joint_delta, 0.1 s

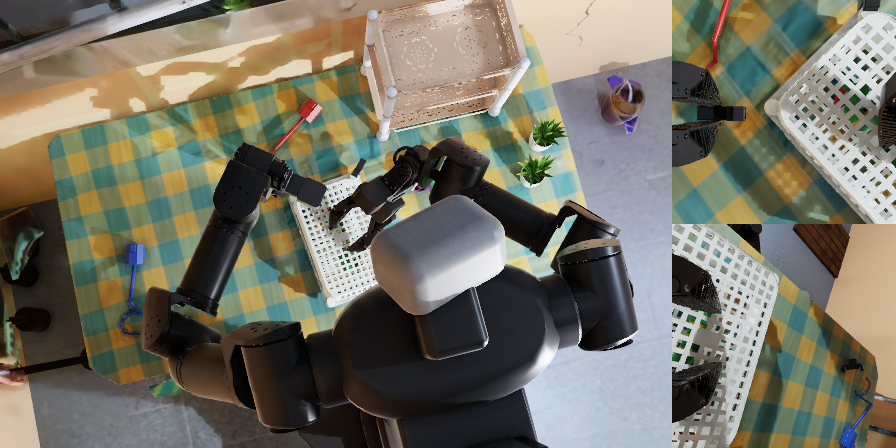R joints -15 -21 49 -91 19 8 71, 244 79 81, -31 65 -69, 90 43 0, 50. L joints -18 36 -38 -97 -56 -2 -85, 385 205 72, 2 2 -100, -78 62 0, 13. Camera 19 146 1798, 15 -4 -99, -24 -97 0

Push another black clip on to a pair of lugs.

R498500501503507506497500 L487484482531484495514487
